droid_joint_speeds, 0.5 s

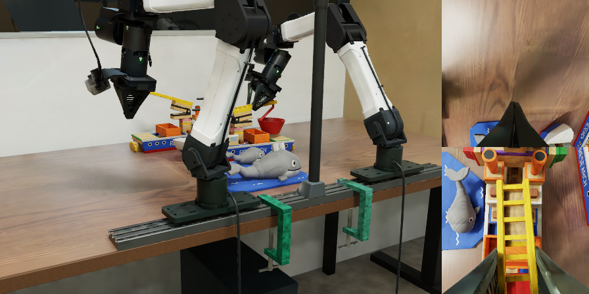R joints 6 123 109 -70 -33 -80, 424 -110 155, 3 54 -84, 100 -4 1, 32. L joints 26 70 68 -76 1 -70, 200 353 206, 19 9 -98, 98 11 19, 0. Camera -784 651 379, 86 -46 -24, -47 -88 0

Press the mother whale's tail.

[-0.01, -0.01, -0.01, 0.00, -0.02, 0.00, 0.70, 0.00, 0.00, 0.00, 0.00, 0.00, 0.00, 1.00]
